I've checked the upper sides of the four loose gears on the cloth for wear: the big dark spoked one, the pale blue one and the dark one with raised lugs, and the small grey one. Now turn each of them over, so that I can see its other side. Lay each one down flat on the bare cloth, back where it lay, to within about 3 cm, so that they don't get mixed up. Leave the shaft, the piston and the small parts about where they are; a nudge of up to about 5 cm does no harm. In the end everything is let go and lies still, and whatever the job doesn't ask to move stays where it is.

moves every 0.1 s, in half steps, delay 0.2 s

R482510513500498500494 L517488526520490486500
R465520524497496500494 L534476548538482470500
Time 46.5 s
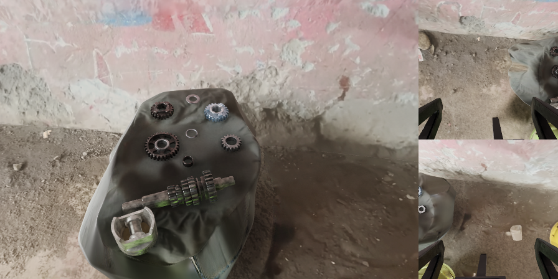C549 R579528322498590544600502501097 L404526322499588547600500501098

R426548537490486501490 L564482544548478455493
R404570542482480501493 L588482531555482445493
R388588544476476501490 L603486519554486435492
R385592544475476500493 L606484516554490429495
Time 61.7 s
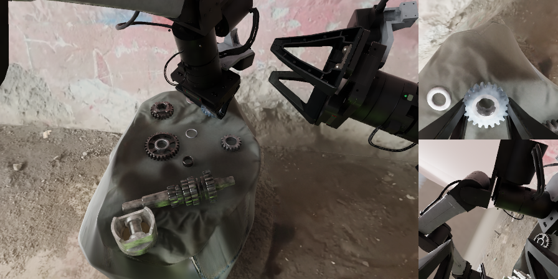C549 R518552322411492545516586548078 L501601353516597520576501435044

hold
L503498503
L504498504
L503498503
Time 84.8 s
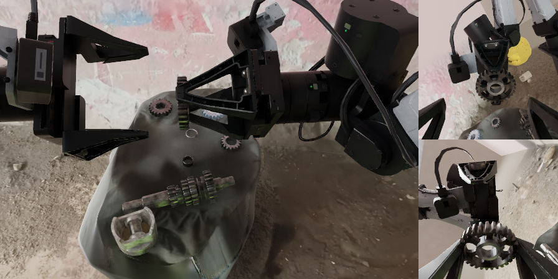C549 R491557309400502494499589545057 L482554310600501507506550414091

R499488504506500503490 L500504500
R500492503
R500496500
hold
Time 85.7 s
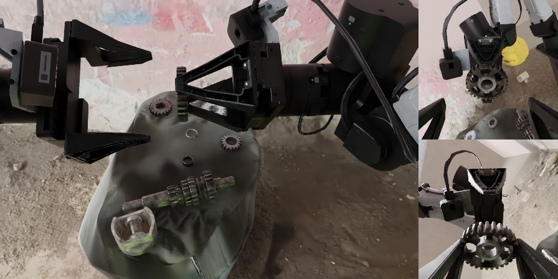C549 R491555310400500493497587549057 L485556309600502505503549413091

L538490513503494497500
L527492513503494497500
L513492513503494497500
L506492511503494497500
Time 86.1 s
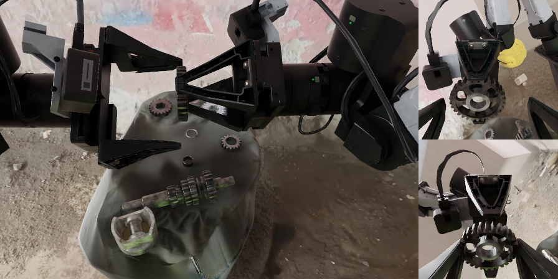C549 R491554310400500493497587549057 L492556308600502503502549413091

L501492510503494497500
L500490508503494497500
L500490508503494497500
L499490507503496497500
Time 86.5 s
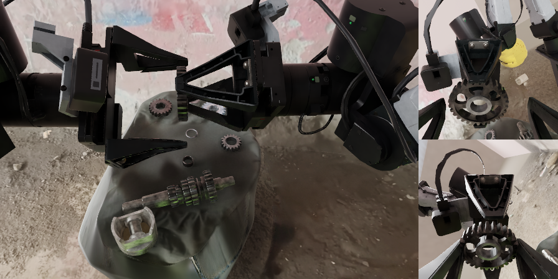C549 R491554310400500493497587549057 L492556309600502504503549413091

L500492506503496497460
L500492503501498499460
L500494503501498499460
L500498500500500500460
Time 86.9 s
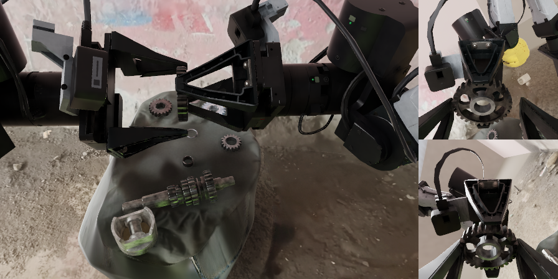C549 R491555310400500493497587548057 L492555310600501506505550414057

L501498499500500500460
L501498499500500500460
R501502501500500500535
R501502501500500500535
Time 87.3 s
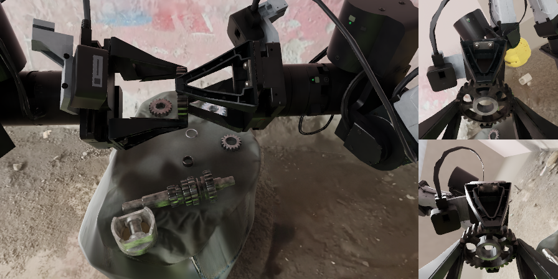C549 R491555310400500493497587548057 L492555310600501506505550414057

R530498496499494501529 L494536506476490515490
R561494493497488500500 L487572513455478531490
R605488526493506501500 L475584508443470545490
R630486551487522504500 L466582500445466552490
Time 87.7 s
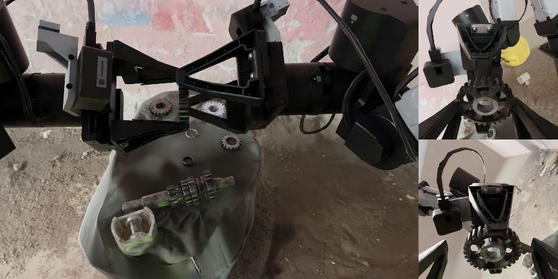C549 R494554311400499493496587549090 L492559311599507510506543410057

R634492561477536506500 L459568496450466558490
R629498558473542507500 L456560498455466562490
R619498551472544508493 L455556506457468568490
R614496553476546510493 L450560507459472572490
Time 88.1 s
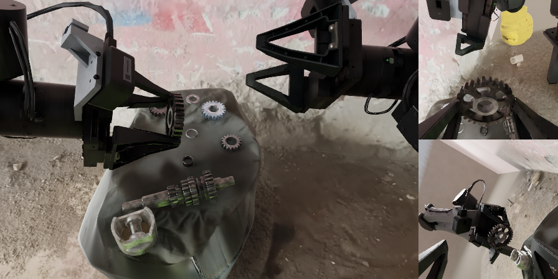C549 R517551323401497514504589545090 L488566312591534522515521403057

R597498547479540510488 L449564508460476576490
R582500540482536510491 L446568506462480581490
R558502527484526507487 L448574507462486583490
R542504520487520507491 L443576505462490586490
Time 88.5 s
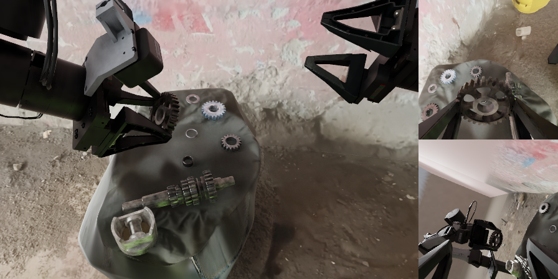C549 R534549331407495537509593536077 L484569316572565525524511404057

R525506511489512506500 L443572505463496588490
R513512507489508506500 L442566504463500588490
R507514504490504504500 L453562510467504583490
R506514503492504503500 L462558518470508578490
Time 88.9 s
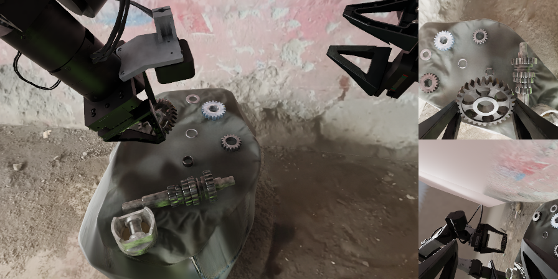C549 R538548333410494543510593534068 L481579323535593514526505404057

R506514503492504503500 L483568534479510561490
R506514503492504503500 L501578547486512548490
R506514503492504503500 L490588527486510534490
R504510504493502501500 L479592507486508525490
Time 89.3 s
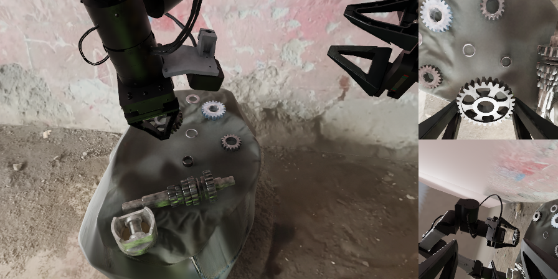C549 R539549332410494544510594533068 L483589332509599507523505403057

R501508504 L469574486484506518490
R501506504 L469558480486504514490
R500506503 L475542480486504511490
R501504501 L476534482487504510490
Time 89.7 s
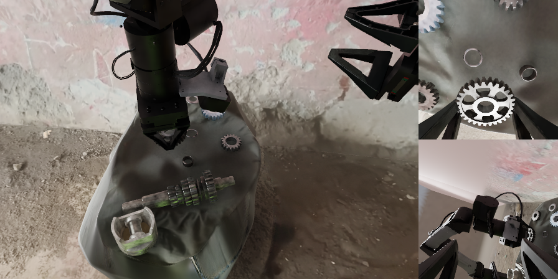C549 R539549333411494545510594532068 L482597333503600504521504402057

L479526482489504508490
L480522483490504507490
L480522483490504507490
L477522483490504507490
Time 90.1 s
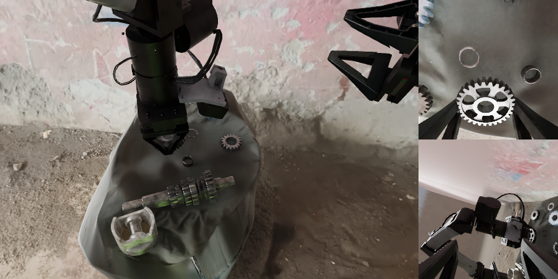C549 R539550333411495545510595530068 L482599333502600503520503402057

L482520482490504507490
L484516487491502506490
L490508493494500503490
L493502496
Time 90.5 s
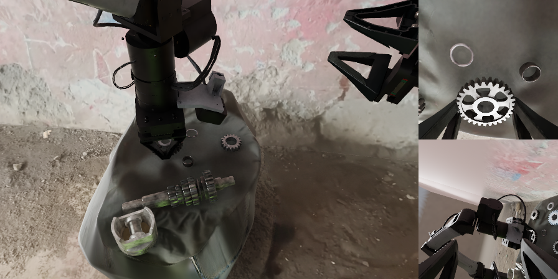C549 R539550333411495545509595529068 L481601331500600501518501402057

L494498497
L497498497
hold
hold
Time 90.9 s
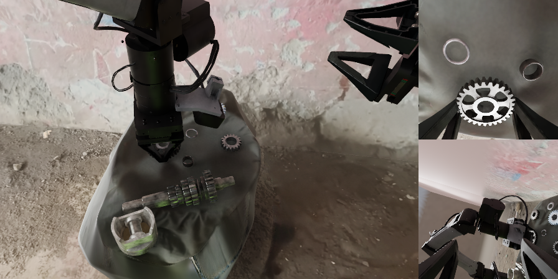C549 R539550333411495545510595529068 L480602331499600500519500402057

hold
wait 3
L501498501500500500523
L501498501500500500523
L493480490496498504520
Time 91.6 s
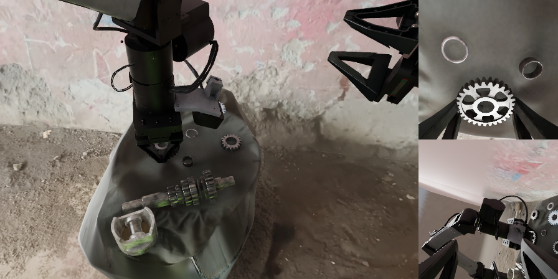C549 R539550333411495545510595529068 L480602331499600499519499402059

L485462479490498507500
L500440486494484503500
L521422499501472499500
L561418513510454490500
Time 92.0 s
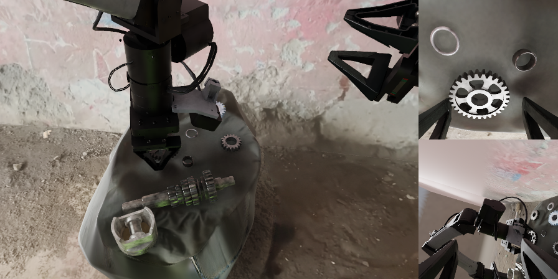C549 R539550333411495545510595530068 L478600328495600494520495402078

L590420520516444484500
L612446516514440483500
L617478507510438484500
L606512502503446489492
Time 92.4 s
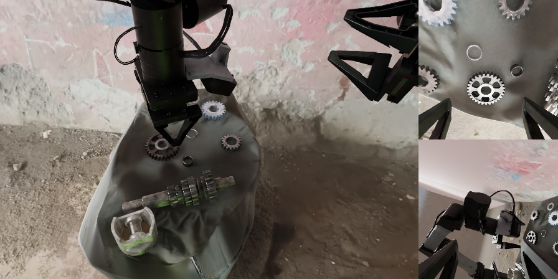C549 R539550333411495545510595530068 L489586333504600503541501409078

L595528502501452493491
L571520503503464494485
L554510506503474494490
L531504506504484496495
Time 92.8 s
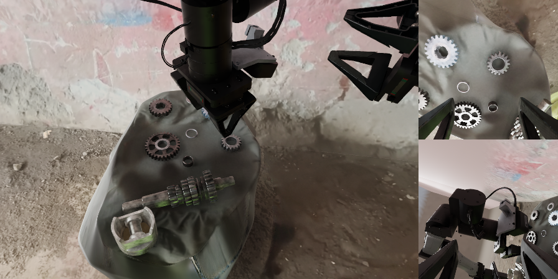C549 R539550333411495545510595530068 L504588333508600506560500420066

L518502507504490499500
L513506504503494500500
L513506504
L513506504
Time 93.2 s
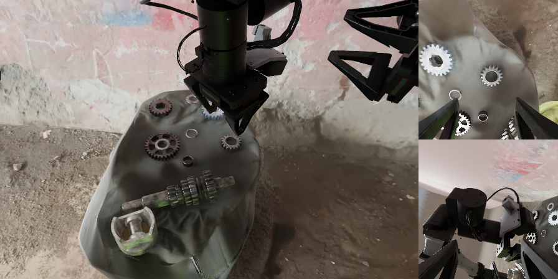C549 R539550333411495545510595530068 L506588333509599506565499424062

L513508504
L510506501
L507504501
L506500503
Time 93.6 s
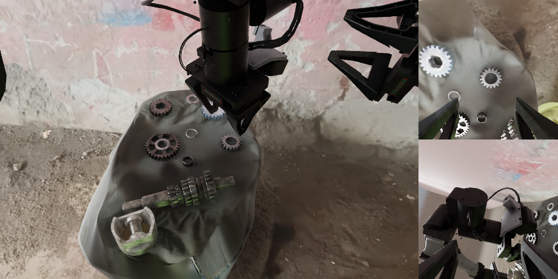C549 R539550333411495545510595530068 L507589333509599506566499425062

L503498506
L501498507
L500500506
hold
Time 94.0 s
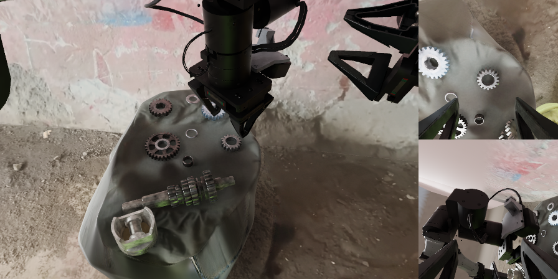C549 R539550333411495545510595530068 L508588333509599507566499425062

hold
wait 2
L510514507504500496500
L521526516507500493500
L517548511504500496500
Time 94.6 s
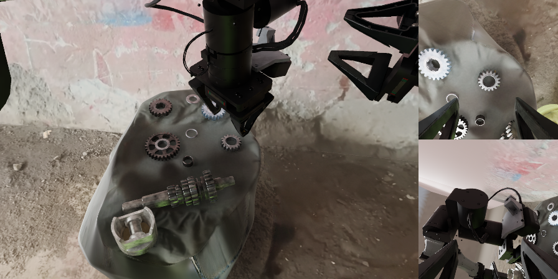C549 R539550333411495545510595530068 L509588334510599508566500425062

L508568500
L499574490496500504500
L494566486496500504500
L497546489497500503500
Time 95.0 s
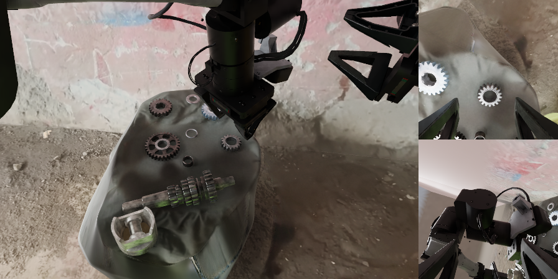C549 R539550333411495545510595530068 L510597335511599509566500425062

L497532489497500503500
L499518493
L497514492
L496512490
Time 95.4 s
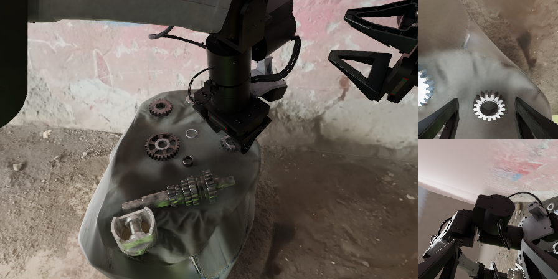C549 R539550333411495545510595530068 L510601335510599509566500425062

L496510490
L494510489
L494510489
L494510491497502503481
L496504493499502501481
L494502494499500501460
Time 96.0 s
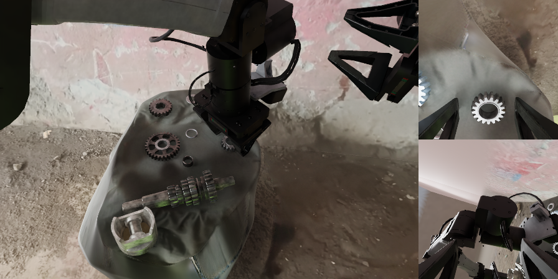C549 R539550333411495545510595530068 L510602334510599509566500425053

L493502496497500503460
L513482504500502492466
L531462511504504482467
L542422517511506458466
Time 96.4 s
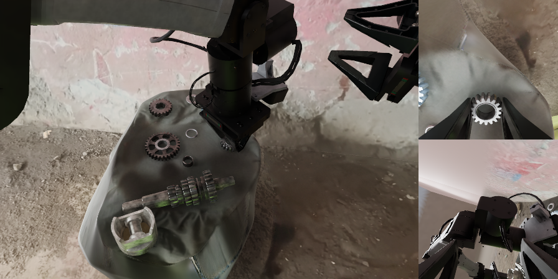C549 R539550333411495545510595530068 L510602334511599509566500425034

L552382521521508436490
L538356510526512418490
L527334510533516408490
L516330513540518404490
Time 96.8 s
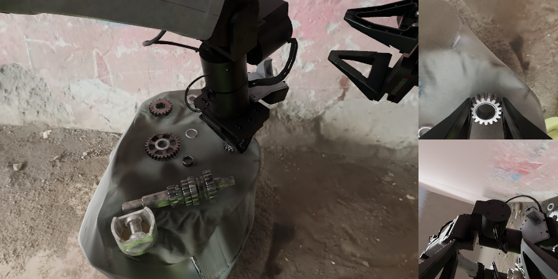C549 R539550333411495545510595530068 L511596330529595511563489423034

L514334511544522403490
R486498491501494501500 L514342503551528404490
R472498483503488500500 L511344494555532405490
R448500467500478500500 L507340487562534410490
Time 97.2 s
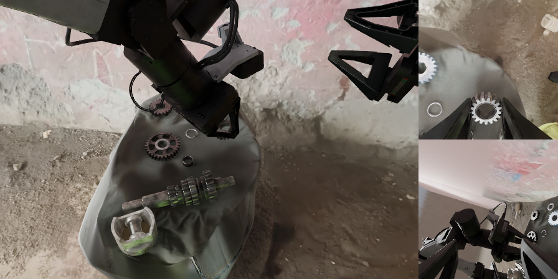C549 R539550333411494545510595531068 L506585327558580518555478420034

R429504455497468500500 L503332486570536411490
R417508442496464501500 L497330480575540414490
R415510438496462501500 L490330473579540418490
R414514436493462501500 L483336466585542424490
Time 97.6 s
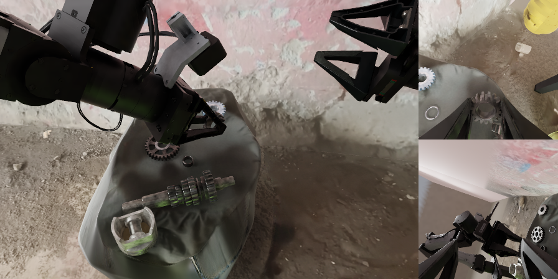C549 R530549328406494533506594535068 L501575322583552523539478410034

R414520436489462500500 L477340458589542431490
R412524440487462499500 L476350456591542438490
R412524446486462497500 L470362453591540444490
R417520462487466499500 L472382460584534454490
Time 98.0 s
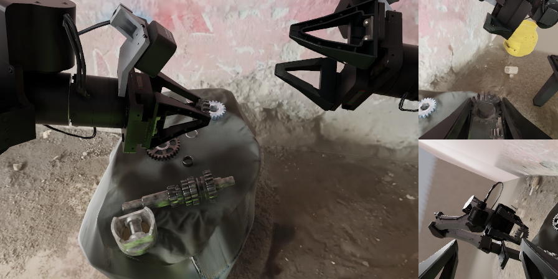C549 R516548318401493512498593537068 L496565316596521519521494402034

R422516476489468497500 L472408466574528463490
R441516489489478497500 L480434477558522473490
R456514493490484496500 L484448484545516480490
R476516496489490497500 L490456490534510486490
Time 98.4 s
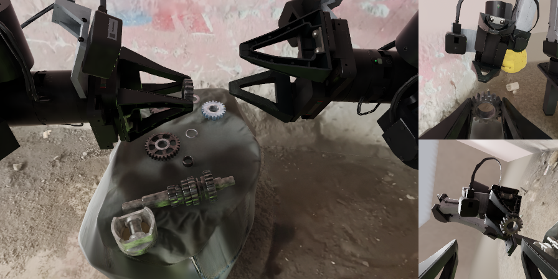C549 R503548312400493494491593536068 L493555313599500510510518402034

R484520499487494496500 L492460491528506489490
R492522500487496496500 L492466494523504492490
R492518497489498497500 L492470497520504494490
R492518497489498497500 L493474499517502494490
